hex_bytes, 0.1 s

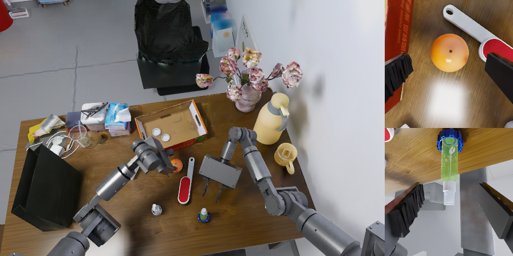R 55 1247 363, -34 62 -70, 90 0 -43, 56. L -126 1268 539, 33 93 18, 47 0 -88, 77. Camera 1381, -2 87 49, 100 2 0

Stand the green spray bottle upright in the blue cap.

7E07FC7938008008006C08008008008008008002F3
